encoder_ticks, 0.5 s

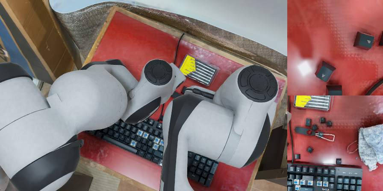R joints 0 -38 0 -158 1 121 45, 332 -232 303, -1 2 -100, -3 -100 -2, 78. L joints -46 21 8 -141 -9 162 -44, 377 -60 59, 0 0 -100, 85 -53 0, 20. Camera 117 -108 1166, 23 8 -97, 31 -95 0
2043,1621,2042,245,2060,3422,2560,78,1526,2286,2134,442,1949,3889,1546,20

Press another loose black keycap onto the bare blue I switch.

2043,1621,2042,245,2060,3422,2560,78,1541,2351,2113,465,1932,3930,1558,20
